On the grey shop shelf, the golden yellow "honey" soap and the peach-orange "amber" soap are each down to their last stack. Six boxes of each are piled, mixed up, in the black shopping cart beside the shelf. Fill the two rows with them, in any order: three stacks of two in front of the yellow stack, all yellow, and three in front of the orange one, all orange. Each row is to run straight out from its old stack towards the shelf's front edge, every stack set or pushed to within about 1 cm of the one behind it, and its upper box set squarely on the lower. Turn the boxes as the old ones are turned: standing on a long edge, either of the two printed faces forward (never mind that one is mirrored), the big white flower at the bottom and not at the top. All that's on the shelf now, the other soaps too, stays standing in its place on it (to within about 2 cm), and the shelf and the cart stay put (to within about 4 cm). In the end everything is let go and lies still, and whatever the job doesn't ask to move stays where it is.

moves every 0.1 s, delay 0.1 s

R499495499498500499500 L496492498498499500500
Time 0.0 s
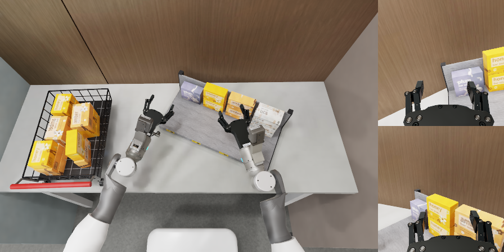C562 R532674358471488595596497529073e571690218 L473675368542493591589526461072e410685235

R499490498496501499500 L493485496496498500500
R497477497493502498500 L480470489493496499500
R496469496489502498500 L469463483490494499500
R495459494489502498500 L455462475490492499500
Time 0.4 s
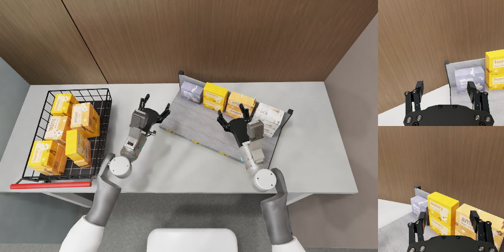C562 R531671357472499596596498528073e571690219 L467669365538502593590521463072e407684233

R495458493489502497500 L447468470488492499500
R493459493490502497500 L441479467487492499500
R493460494490502498500 L439483466488492499500
R493465494491501498500 L438493465487492500500
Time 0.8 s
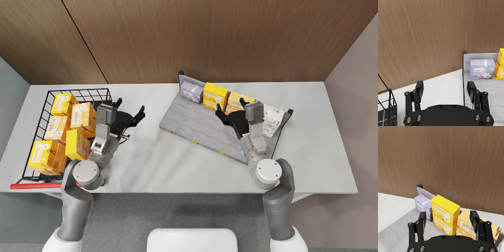C562 R528658354476518595597499525073e568689229 L446659354528519594594513469072e399682225

R494469495493501498500 L437495465487492500500
R496476496495501499500 L437499466487491500500
R495480496496501500500 L437501467487491500500
R497485496496501497500 L439504467487491499500e479482477
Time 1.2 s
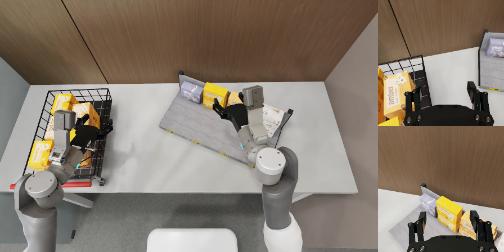C562 R526647352477529593597501524073e564686243 L422659340518538591597507478072e393678216

R495486495495501497500e532475529 L439504468488491499500e477478475
R495487495495501497500 L438507467487492501500
R494488494495501497500 L439509467486492500500
R492492493495501498500e503484521 L436512467486491501500
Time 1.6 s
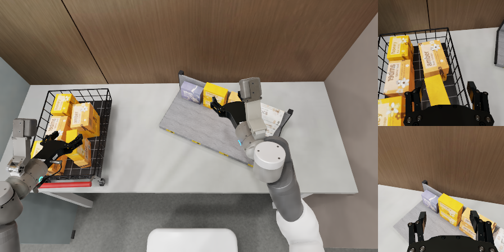C562 R524643350479537590597500522073e576677254 L399661328511554584599501487072e384668206

R491495493495501498500e543457523 L436514466485491501500
R491502492494501498500 L447513470487492500500e483456472
R497507492494502495500 L457511476490494501500
R492518490491501495500e544419515 L475508486494497500500
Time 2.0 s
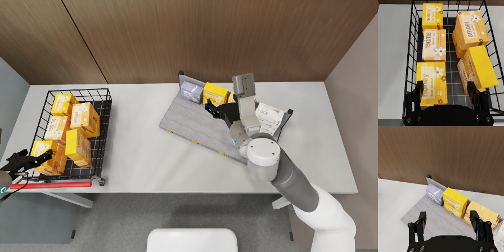C562 R520642346480545587598502521073e589660262 L377665316502568573600500498072e376652195

R492524490489502494500e528423515 L487503493497498500500e495482492
R494527492489502494500 L497500498e495482493
R494528493489502495500 L498501499
R496520495492502497500e500469507
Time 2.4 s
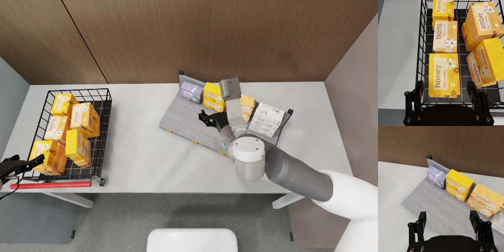C562 R516652342485560579598500519073e600635266 L372666313500571571600500500072e374645191

R499509498497501497500e501476504
R501503500 Le497487495
R501502500 Le497487495
L498502499
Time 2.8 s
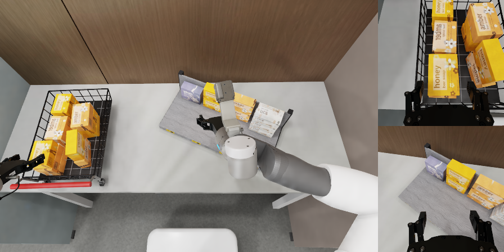C562 R515655341487564576598498518073e600628268 L372666314500570571600500500072e373643191

hold
hold
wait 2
L500504502
L500508504
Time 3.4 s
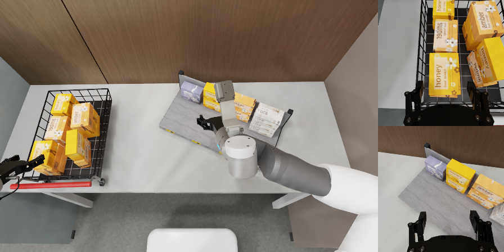C562 R515656341487564576598498518073e600628268 L372667314500571571600500500072e373641190

L501517505
L501523507499499500500e496486499
L501527504e497485498
L500528500
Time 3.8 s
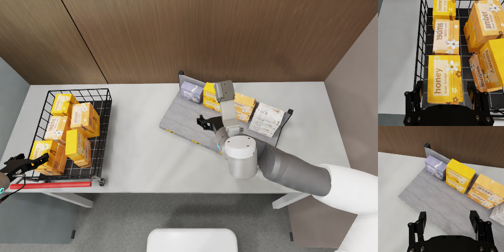C562 R515656341487564576598498518073e600628268 L372672317499570571600500501072e372639190

L500524499
L501519499
L501512499500500500460
L501506499500500500460
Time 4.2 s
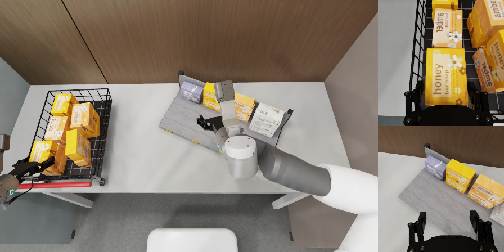C562 R515656341487564576598498518073e600628268 L372680317499571571600500501067e372637190

L501502499500500499460
L501501498499500499460
L501501498499500500460e499495499
Le499495499
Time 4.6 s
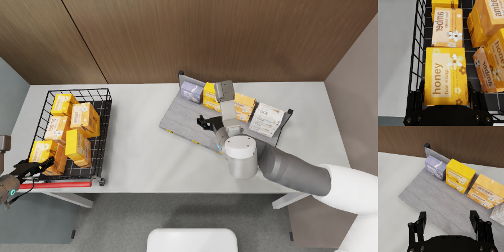C562 R515656341487564576598498518073e600628268 L372681317499570571600500501062e372637190

L500497499
L500492499
L500480500
L501469502
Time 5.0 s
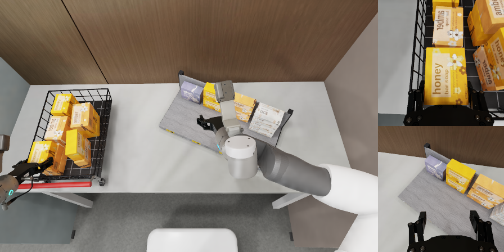C562 R515656341487564576598498518073e600628268 L372679316499572570600500501062e372636190

L501470503
L501477502
L501488501e498493500
L501494502e499493499
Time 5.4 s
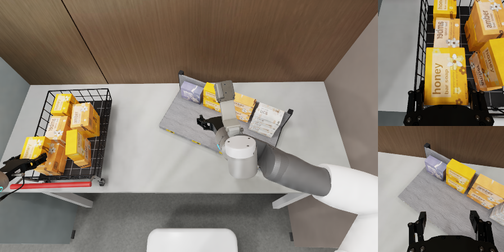C562 R515656341487564576598498518073e600628268 L372670316499571570600500501062e371636191

hold
hold
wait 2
R495499500499496502500 L505494501502504502490
R490497499498491504500 L509489502503507504490
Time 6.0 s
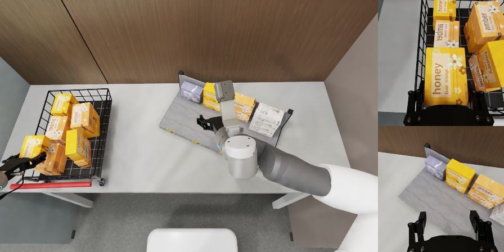C562 R514656341486564575598499519073e600628268 L372669317499571571600501500062e371634191

R483494499496484507500 L520482504506515508490
R477492498495478510500e512495489 L530477506509522512490
R476491498494477511485e509497491 L540478507510526513490
R477490499495477510485 L543481508510527514490
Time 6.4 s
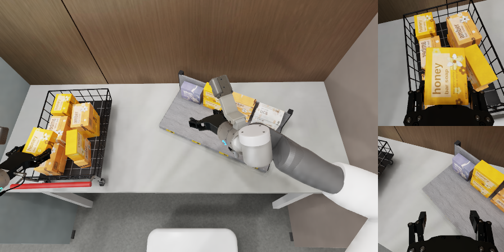C562 R505654339460565564589512544070e603627265 L382661319509563577596515476062e371633189

R477491500495478510490 L546487509510527515490
R478492500494480510500 L549490509510527515490
R479493500495481509500 L551494509510528515490
R480493500496482508500 L550496509510528515490e493500519
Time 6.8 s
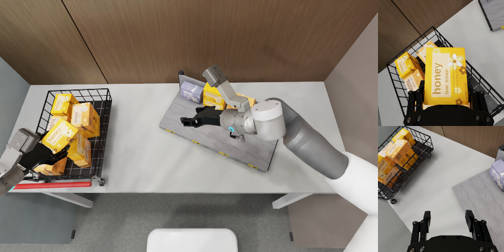C562 R495650338433561542568528568059e602628266 L400655322527554579574541447062e370629191

R481494499495483508500 L550500509509528515490e492501524
R482494499495484507500 L550498510510528515490
R483495500496485507500e484489514 L549498510511528515490
R483495500496485507500e483485515 L549499510510527515490
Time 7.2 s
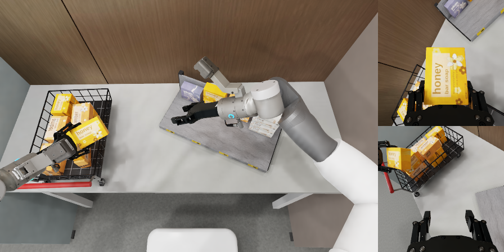C562 R487647337418554519544539581059e596629271 L421654326547551572537563432062e367627202

R484497500496484506500 L548501510509527515490
R482496500496484506500 L549500510510528515490
R482496501496485506500 L546499510510527515490
R483496501496485506500 L545497510509526514490
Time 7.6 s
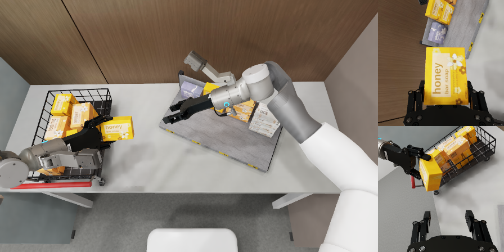C562 R480645336411546495519547586059e587624278 L441653329562552558494577437062e365621218

R488498501497488505500 L535497508507520511490
R491500502498493503500 L525496507506514508490
R496501502499497501500 L511497505503507504490
R498501501 L503498503
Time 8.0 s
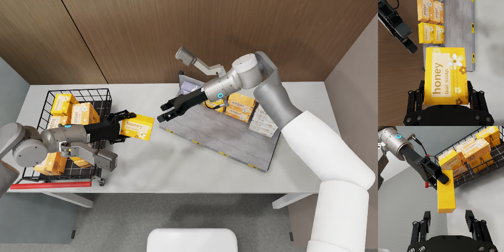C562 R476643336410539480503551586058e577622283 L454652331569556546468580449062e366615232

L498499502
hold
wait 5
R496503498
R492505496
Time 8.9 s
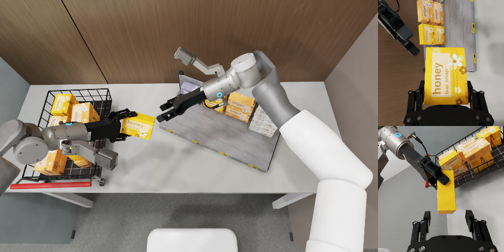C562 R475644336410540480503551586058e576622284 L454652332569557546467580450062e367614233

R483510492
R477513490
R474513489
R476511491
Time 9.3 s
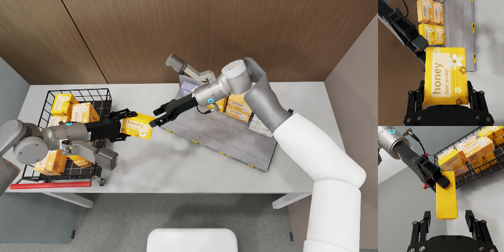C562 R468648333411540480503551586058e574625284 L454652332569557546467580450062e367614233

R482507494
R488505496
R495501499500500501460
R499499500500500501460
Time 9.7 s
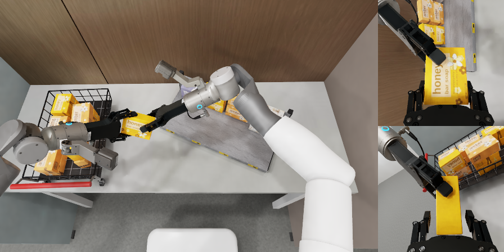C562 R462651331411540479503551586053e571627285 L454652332569557546467580450062e367614233

R501499500500500500460
R501499500500500500465
R501499500500500501466
R501499500500500501466
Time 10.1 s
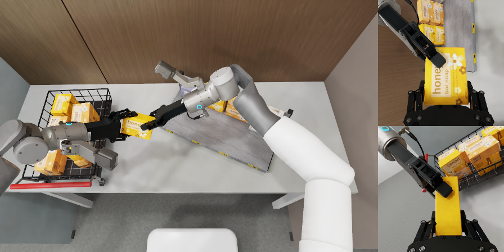C562 R462651332410540480503551586034e571627285 L454652332569556546467580450062e367614233

L499501500500499500514
L499500499500499500511
L499500499500500500509
hold
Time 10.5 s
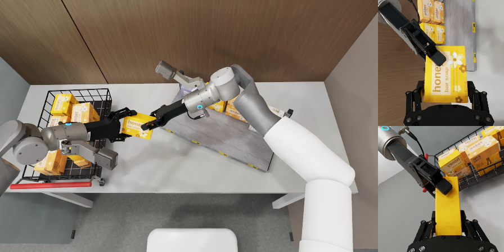C562 R462651332410539480503551586034e572627285 L454652332568556546468580450070e367615233

L497498497
L493495495
R509507505502502497490 L484488491500498499500
R518514511504503495490 L477484488499496498500
